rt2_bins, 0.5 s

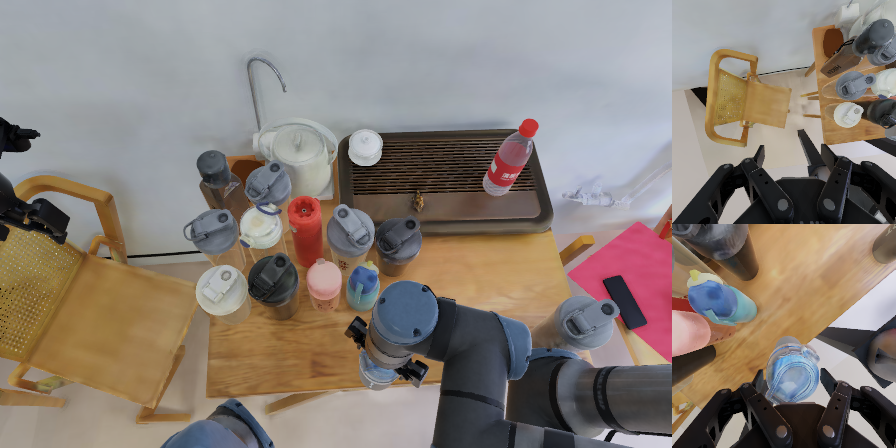R 216 -82 137, 0 1 -100, -66 -75 0, 87. L 397 447 354, 0 1 -100, -14 -99 -1, 87. Camera 63 13 997, 45 -3 -89, -7 -100 0

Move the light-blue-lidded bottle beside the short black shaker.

0 128 128 133 127 128 129 147 128 128 128 128 128 128 0
